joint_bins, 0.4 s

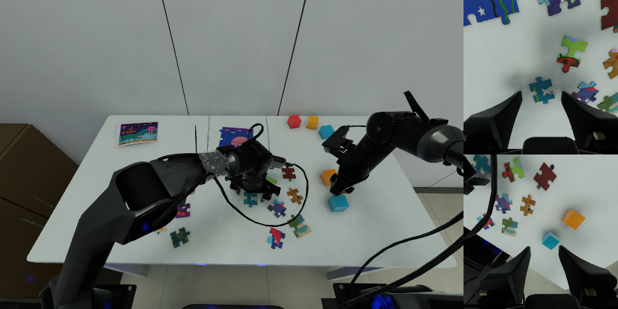R joints 2 87 -56 1 62 -40, 267 -296 127, -2 0 -100, 67 -74 -1, 52. L joints -51 133 -103 2 62 -34, 287 -57 27, 0 -1 -100, -34 -94 1, 73. Camera 9 0 617, 60 1 -80, 0 -100 -1

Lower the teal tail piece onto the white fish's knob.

128 128 128 128 128 128 131 107 109 169 170 93 58 186
